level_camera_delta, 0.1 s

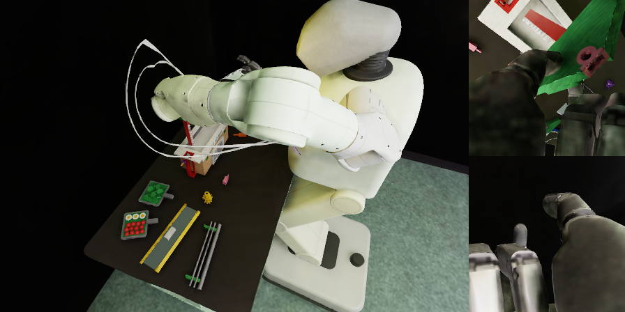R 26 610 1164, -81 -55 22, 24 -65 -72, 31, tips -33 -76 200, -29 -112 199, -15 -76 100, 4 -80 92, 22 -87 79. L -151 544 653, -39 87 29, 39 -13 91, 14, tips -30 92 191, -30 114 191, -12 79 98, 5 80 91, 24 86 80. Camera 863, 0 76 65, 100 0 0

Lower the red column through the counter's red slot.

R500500500500500500502t500500500i500500500l500500500 L492499468494497504486t500500500i500500500m500500500r500500500
